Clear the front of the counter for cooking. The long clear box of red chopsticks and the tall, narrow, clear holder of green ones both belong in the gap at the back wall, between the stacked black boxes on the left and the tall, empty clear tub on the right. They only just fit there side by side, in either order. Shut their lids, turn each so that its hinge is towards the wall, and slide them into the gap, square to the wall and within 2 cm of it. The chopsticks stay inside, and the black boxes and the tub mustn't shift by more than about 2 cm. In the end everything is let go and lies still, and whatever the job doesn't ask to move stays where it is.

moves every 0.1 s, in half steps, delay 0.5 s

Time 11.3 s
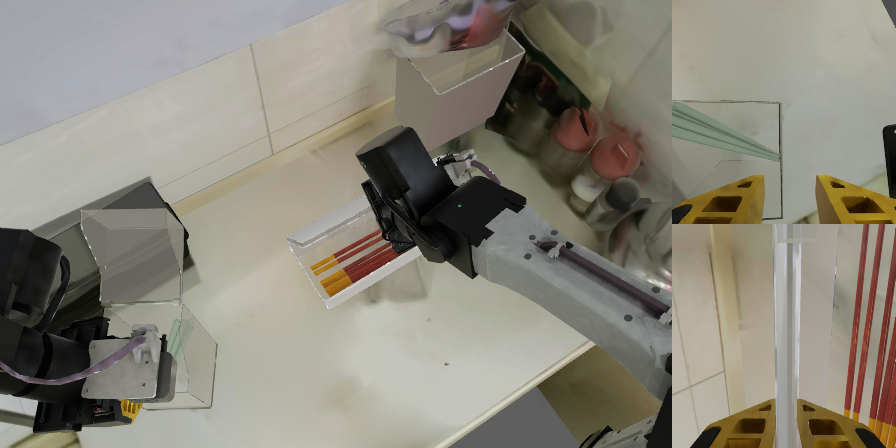C565 R515672341484580558542558430005 L445659275539592498504497400025

R498482491506502501496 L502494498
R498482491506502501496 L504494499
R498482491506502501496 L504494499
R498482491506502501496 L504494499
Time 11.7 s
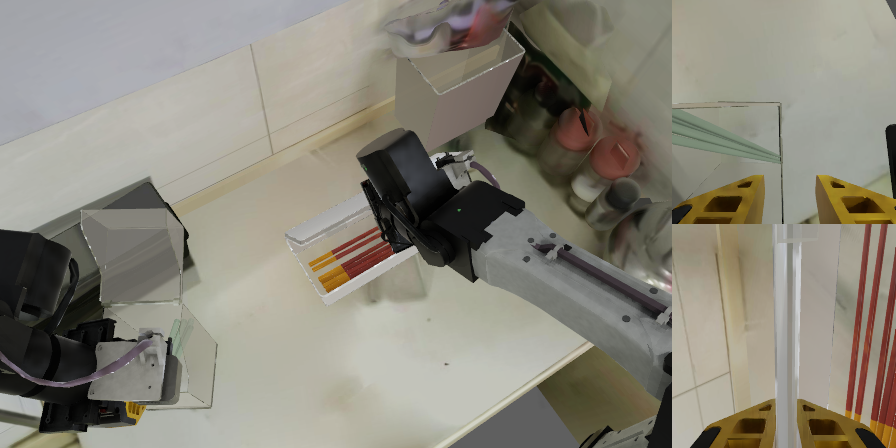C565 R514673342483578560540561432005 L445661275538592498503497400025

R499484496 L504494499
R502488500 L504494499
R504490503 L502496498
R504490503
R504490503
R504490503
R502490502
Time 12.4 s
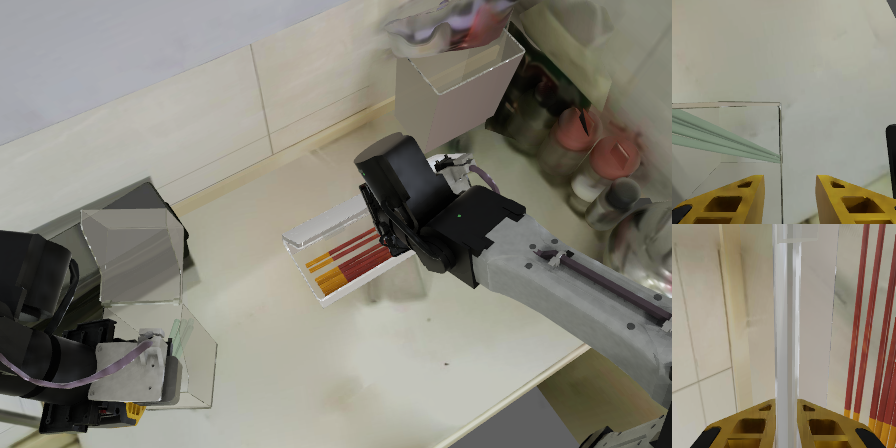C565 R514672341483578560540562432005 L445660275538592499503497400025

R502492502
R502492502
R502494502
R502494502
R502494502
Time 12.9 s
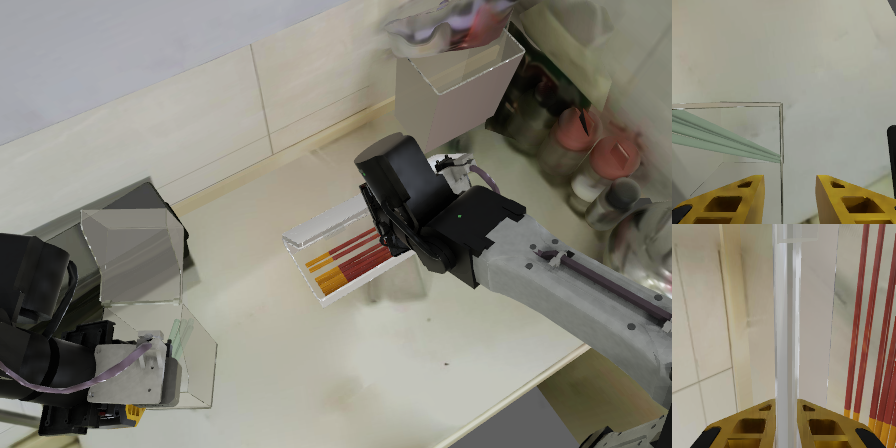C565 R514672341483578561540562432005 L445660274538592500503498400025

R502494502
R502494502
R502494502
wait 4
R495508513504498503496
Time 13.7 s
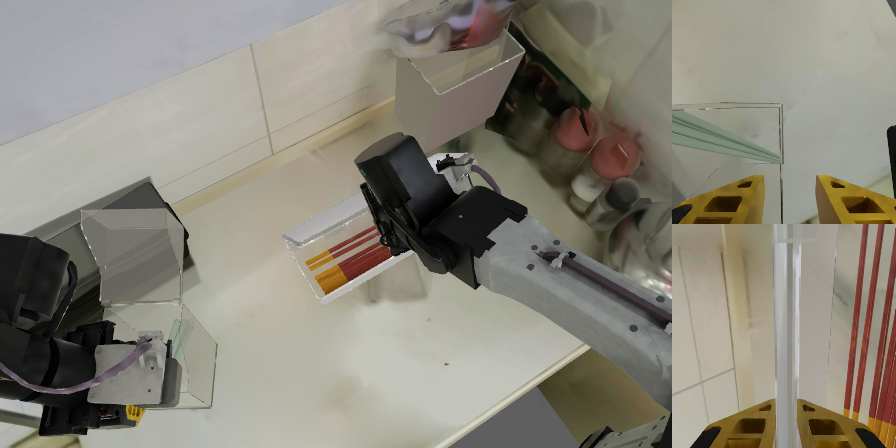C565 R514671341483577561539562432005 L446660274539592500503498400025

R492518529505496505496
R487526536507496505496
R485538536504496501496
R483550546506498501496
R482554553508498502496
R482550560511500504496
